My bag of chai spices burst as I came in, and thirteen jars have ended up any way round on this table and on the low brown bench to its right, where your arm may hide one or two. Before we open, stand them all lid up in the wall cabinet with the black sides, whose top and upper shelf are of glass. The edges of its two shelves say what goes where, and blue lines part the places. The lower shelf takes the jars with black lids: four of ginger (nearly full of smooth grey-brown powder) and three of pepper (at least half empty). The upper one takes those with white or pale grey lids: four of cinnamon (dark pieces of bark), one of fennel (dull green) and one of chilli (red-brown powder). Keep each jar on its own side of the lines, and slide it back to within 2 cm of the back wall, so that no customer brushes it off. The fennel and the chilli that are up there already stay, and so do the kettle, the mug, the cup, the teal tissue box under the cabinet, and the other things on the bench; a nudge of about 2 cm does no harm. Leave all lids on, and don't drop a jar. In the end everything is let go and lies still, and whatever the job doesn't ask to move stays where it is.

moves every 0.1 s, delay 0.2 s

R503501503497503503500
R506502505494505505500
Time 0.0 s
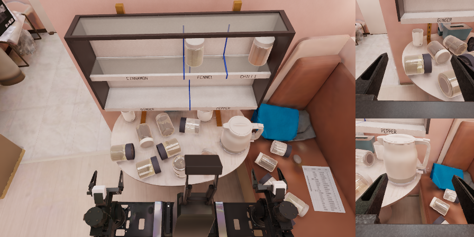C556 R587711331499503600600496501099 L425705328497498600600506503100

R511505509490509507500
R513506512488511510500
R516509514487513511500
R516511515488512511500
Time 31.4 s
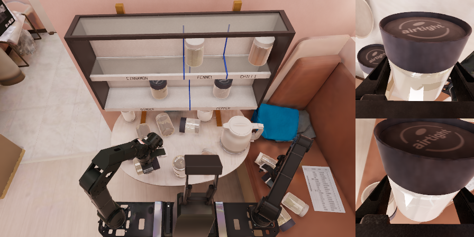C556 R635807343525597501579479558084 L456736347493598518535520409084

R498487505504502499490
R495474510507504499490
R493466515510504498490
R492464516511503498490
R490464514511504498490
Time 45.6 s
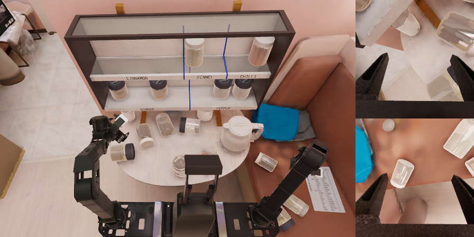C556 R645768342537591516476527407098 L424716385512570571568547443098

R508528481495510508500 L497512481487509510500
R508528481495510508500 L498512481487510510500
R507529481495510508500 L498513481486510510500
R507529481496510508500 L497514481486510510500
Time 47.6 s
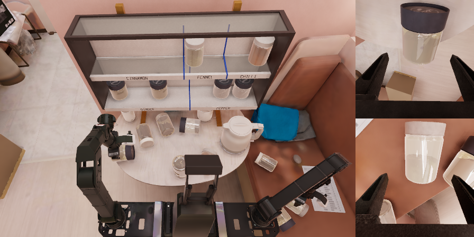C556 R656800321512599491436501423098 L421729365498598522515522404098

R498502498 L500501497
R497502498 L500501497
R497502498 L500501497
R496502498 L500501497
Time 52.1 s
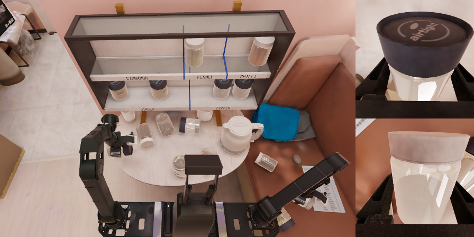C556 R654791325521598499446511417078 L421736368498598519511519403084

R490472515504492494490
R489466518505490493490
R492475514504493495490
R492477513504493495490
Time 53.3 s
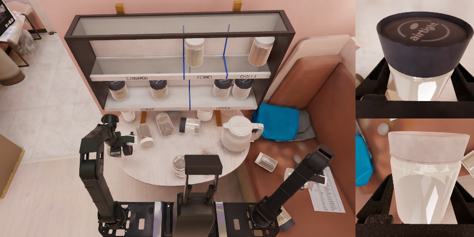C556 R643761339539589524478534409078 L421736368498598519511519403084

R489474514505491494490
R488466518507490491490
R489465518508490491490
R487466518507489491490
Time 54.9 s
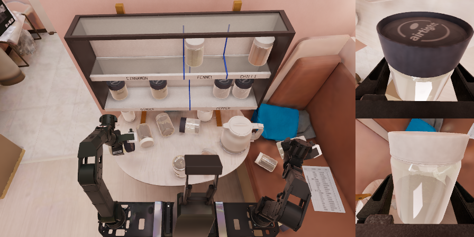C556 R622713361544554572543558431078 L425732371508594533526530408084

R484464516509490491490 L507490508509493492490
R482464516509490492490 L506490508509493492490
R481464517508490492490 L506489508509493492490
R481463517508489491490 L506488508509493492490
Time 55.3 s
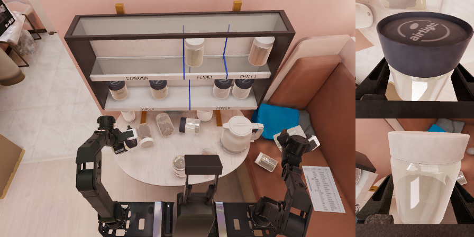C556 R617703365540544581556558441078 L427728374514589543537536414084

R479465516508489492490 L506488508509494492490
R477465516508489492490 L507488508509494491490
R477465515508489492490 L506488508509493491490
R476466515508489492490 L506488508509493492490
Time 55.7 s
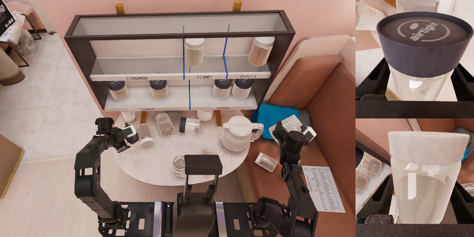C556 R609692371532533589570555454078 L430724376519582555550540423084

R475467515508489492490 L506487508509494492490
R474468515508489493490 L507487508509494491490
R473469515508489493490 L507487508509494491490
R472470515508489493490 L508487508509495491490
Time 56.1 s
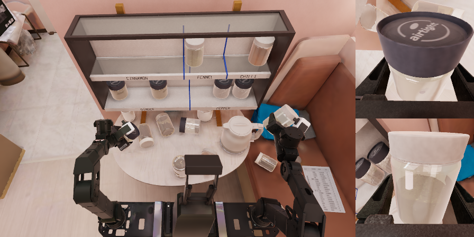C556 R599681375521523595581550470078 L432719379522572566563541434084

R471470515508489493490 L508486508509495491490
R471471515507490493490 L507486508509495491490
R470471515507490494490 L507486507509495492490
R469470515508489494490 L507487507509494492490
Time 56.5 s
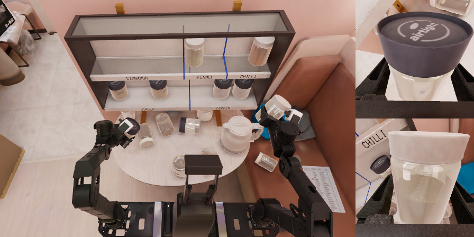C556 R587671381508513599590541488078 L434714383524560576575538446084

R481479510506493496490 L505491505506497495490
R481480509506493496490 L505491505506498495490
R475477511506491494490 L505488507508495492490
R468471514508489494490 L507485507509494491490
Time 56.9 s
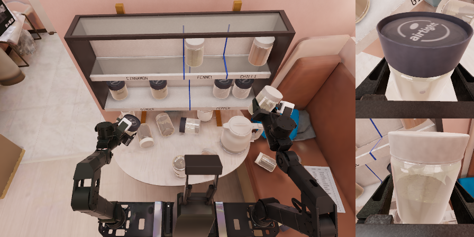C556 R579664385498506600594534500078 L436711385524551583582535455084

R479479510506494497490 L506490504506497495490
R479480509505494497490 L506489505507498494490
R474477510506492495490 L505486507509495491490
R472474511507491495490 L506486508509495491490
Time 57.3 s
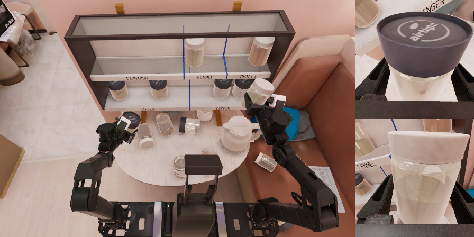C556 R572658388489502599596527510078 L437707386523543587587531462084

R471475512507491495490 L507487508508495490490
R469474512508490494490 L507485510509494488490
R474477510507492495490 L506487508508496491490
R474478510507493496490 L507486509509496490490
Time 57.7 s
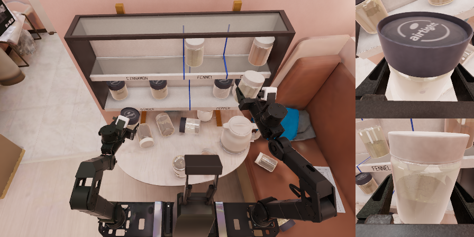C556 R561650392477496597596517524078 L439701390520528594594521474084

R471476511507491495490 L507483511511493487490
R468476515508490495490 L509482517513493486490
R469477519507492495490 L510484521512494486490
R480485513505495497490 L507491515507496492490
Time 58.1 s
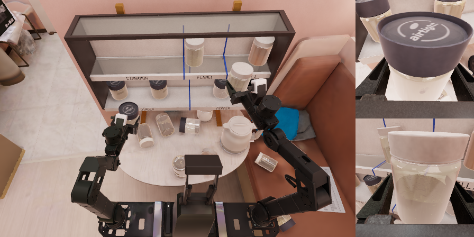C556 R549642398464490593593505536078 L441694395513509599599506487084

R484488515504496499490 L506496519504499497490
R485489519504497499490 L505494526504499497490
R486492530504498499490 L505496535504499497490
R489499536 L504500538
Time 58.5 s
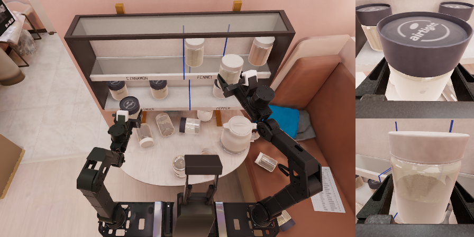C556 R544639403460488591591501540078 L442693402510504599599501490084

R493500531 L503500532
R495499529 L502499530
R495495528 L502499531
R495495533 L502500536
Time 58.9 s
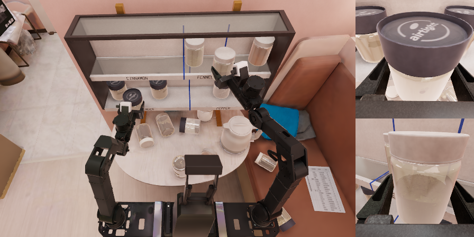C556 R540641416459489590591500542078 L444695414510504599600501490084

R494499534 L502501536
R494499531 L502500532
R496497517 L501498518
R498495512 L501498515
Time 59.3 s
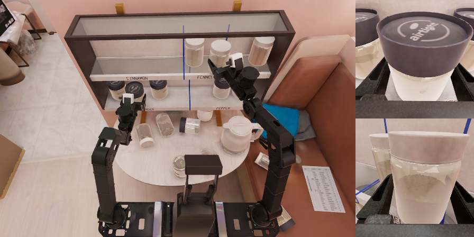C556 R537643428459489590591500542078 L444696427510504599600501490084

R498494512 L501499516
R498496514 L501501517
R497500513 L501501514
R498499510 L500499511
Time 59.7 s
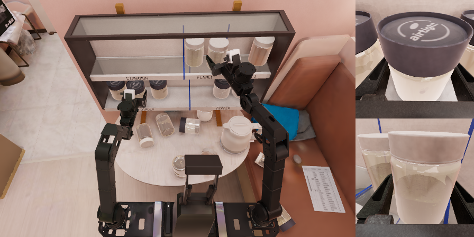C556 R536643433459488590591500541078 L444697433510504599600501490084

R498496508 L500498509
R499495507 L500499509
R499496507 L501499509
R499497507 L501500509
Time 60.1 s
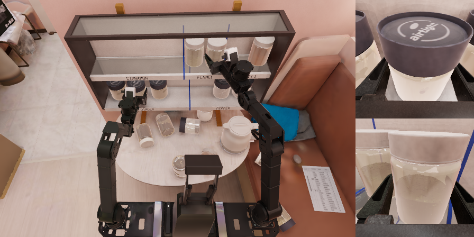C556 R536644437459488590591500541078 L444698436510503599600501490084

R499496505 L501500507
R499496502 L500500504
R499496501
R499496500
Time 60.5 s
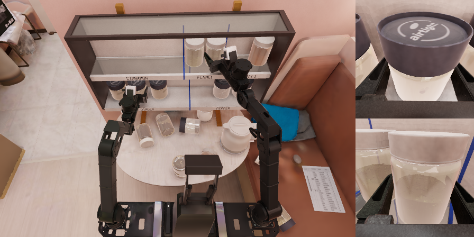C556 R535644439459488590591500541078 L445698439510503599600501490085

R499496500
R500496500
R500496500
R500497499
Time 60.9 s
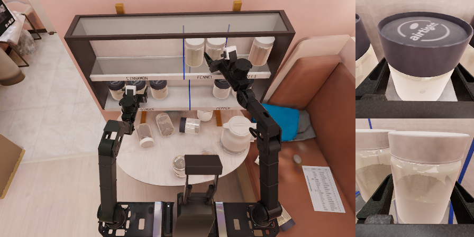C556 R535644439459487590591500541078 L445698439510503599600500490085

R500497499
R500498499
hold
hold
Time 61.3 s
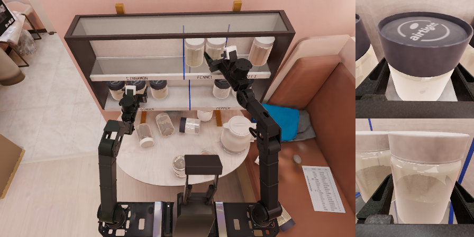C556 R535644439459487590591500542078 L445698439510503599600500490085

R500499500500500500514 L500500500500500500514
R500499500500500500511 L500500500500500500510
R500499500500500500509 L501500500500500500508
R500503501 L501502500
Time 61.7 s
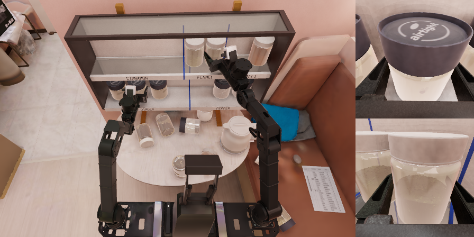C556 R535642439459485590591500541088 L445697439510502600600500490094

R506505489 L500501485
R512503475 L498499470
R516499466 L497497461
R511498477 L498498474
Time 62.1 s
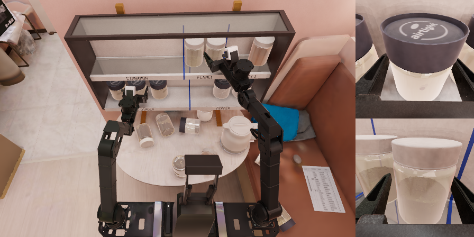C556 R537643434459486590591500542088 L444697434510502600600500490094

R510503479 L498501474
R512508475497500500500 L498501468499501501500
R514507469497500500500 L498501462499502502500
R511504468496502500511 L499500468499505506505
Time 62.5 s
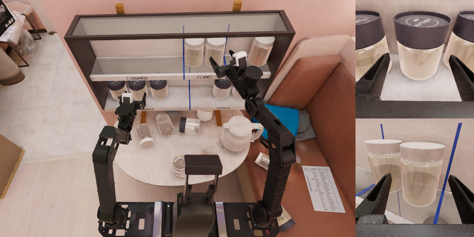C556 R542642424459486590591500542088 L442696423510502600600500490094

R507509471493503500511 L500505474497507510505
R499519474489503500507 L498507481497509513500
R495525476486503500500 L499508486497511514500
R493527477485503500500 L498509490497511515500
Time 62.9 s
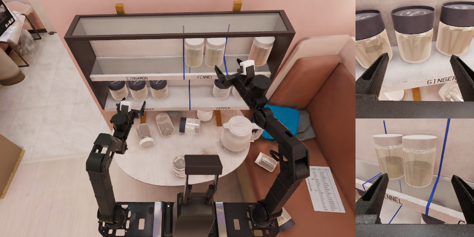C556 R546643412463491592592504538098 L444696412520505598597512479098

R493526477485503500500 L499509491498511516500
R492526478485503500500 L499508491498511515500
R492527478486503500500 L500508491498512515500
R492529479486503500500 L499508491499512515500
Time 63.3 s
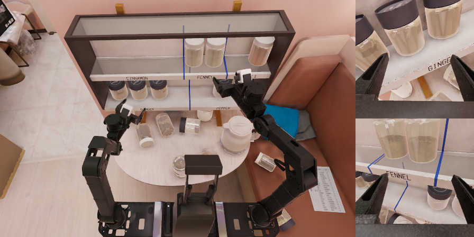C556 R544652404468510594594512531099 L444700408535514593587532462098

R493529480485502500500 L499507492500512515500
R492529481485503500500 L499508493499512515500
R493528481486504499500 L500508493499512515500
R491527481486503499500 L500508493500512515500
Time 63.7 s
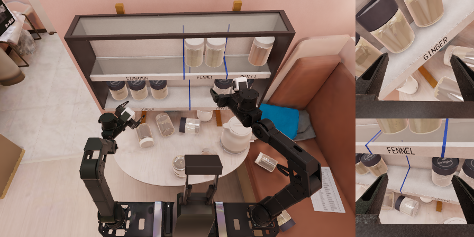C556 R542665395474531592596519521099 L445704404549526583566552445098

R492526481486503500500 L500508493500512514500
R492526482487503499500 L499509493500513514500
R491528482487503499500 L499509492500513514500
R491530482486503499500 L499510492500513514500
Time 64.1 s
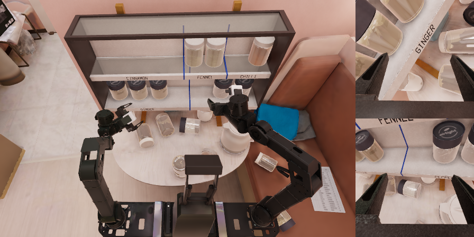C556 R540673389478544587596523513099 L445707402557535575545563437098

R491530482486503498500 L500510492500513514500
R492528482486503498500 L500510493501513513500
R492528482487503498500 L500511493500513513500
R492528482487504498500 L499513493499513514500
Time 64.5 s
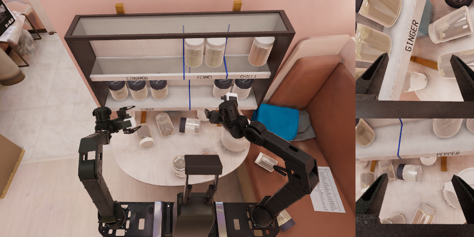C556 R537685381483561577597525501099 L445710398562547563514572432098

R492529481487504498500 L499512493500513513500
R492528482487504498500 L499512494500514513500
R493528481486504498500 L499514494499514513500
R493528481486504498500 L499514495499514513500
